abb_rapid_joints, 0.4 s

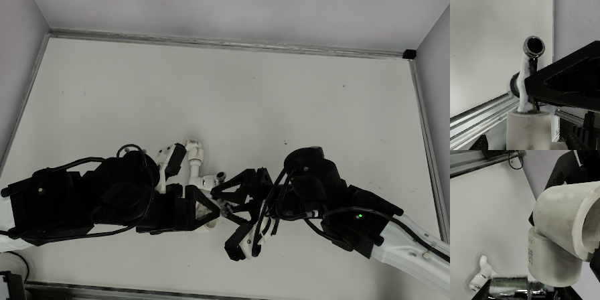R joints 53 81 64 -15 -29 -85, 187 -18 258, 6 88 -47, 40 41 82, 55. L joints -64 83 83 -43 10 -69, 155 19 289, 16 -73 -67, -5 -68 73, 68. Camera -22 -25 911, 43 2 -90, 8 -100 2
T_ROB_R: MoveAbsJ [53.0,80.7,63.7,-15.1,-28.9,-85.2], vmax, fine, tool0;
T_ROB_R: g_MoveTo 54.7;
T_ROB_L: MoveAbsJ [-63.8,83.1,83.3,-42.9,10.3,-69.3], vmax, fine, tool0;
T_ROB_L: g_MoveTo 67.7;

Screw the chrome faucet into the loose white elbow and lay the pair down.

T_ROB_R: MoveAbsJ [51.2,87.6,70.5,-32.2,-27.0,-85.1], vmax, fine, tool0;
T_ROB_R: g_MoveTo 14.2;
T_ROB_L: MoveAbsJ [-56.4,77.3,93.7,-59.8,16.8,-63.9], vmax, fine, tool0;
T_ROB_L: g_MoveTo 67.6;
